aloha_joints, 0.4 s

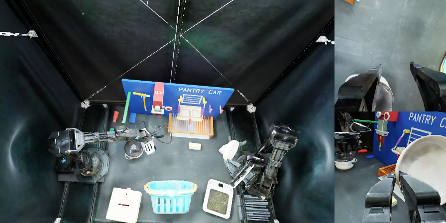R joints 76 -23 62 -71 115 122, -13 -273 271, 70 71 4, 69 -70 19, 3. L joints 17 -4 29 -8 45 -2, 89 103 131, -1 -37 -93, -92 -37 15, 43. Camera -231 66 1244, 45 -4 -89, 1 -100 5
[0.301, -0.076, 0.498, -0.144, 0.790, -0.043, 0.71, 1.322, -0.400, 1.074, -1.238, 2.014, 2.133, 0.05]

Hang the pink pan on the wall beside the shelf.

[0.328, -0.142, 0.509, -0.060, 1.059, -0.099, 0.72, 1.100, -0.376, 1.082, -1.347, 2.048, 2.247, 0.00]
